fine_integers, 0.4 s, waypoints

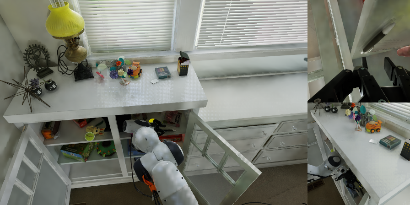R 728 -238 -339, -1 -85 -52, 96 -16 25, 33. Camera -16 192 793, 64 -29 -71, -41 -91 1
72800,-23781,-33891,17853,13077,-7494,3324

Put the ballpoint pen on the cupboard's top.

72628,-26546,-35731,18289,12948,-7372,3307
